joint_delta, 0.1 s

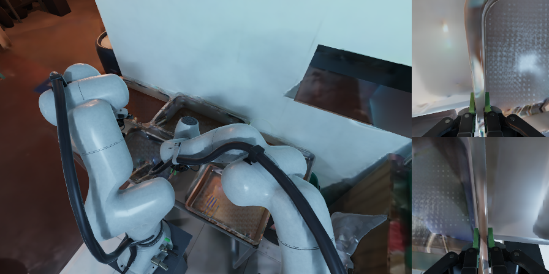R joints 44 51 18 -93 7 142 51, 303 356 87, -26 17 -95, -1 -98 -18, 13. L joints 53 40 1 -107 8 130 52, 303 716 84, -27 -17 -95, -1 -98 18, 13. Camera -90 -27 1066, 53 28 -80, 46 -89 0

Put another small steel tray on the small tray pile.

R500505501504499502497487 L498501501500501502496487
